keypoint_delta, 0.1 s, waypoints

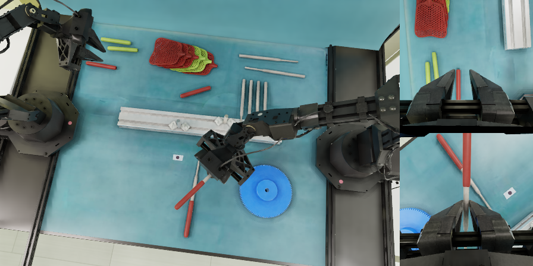R 44 798 128, -39 84 -38, -72 -2 69, 8. L -269 748 454, 56 83 1, -18 13 -97, 20. Camera 897, 1 96 29, 100 -1 0

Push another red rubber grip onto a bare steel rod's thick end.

R490506496505498496514498481 L478515520499499494497504486
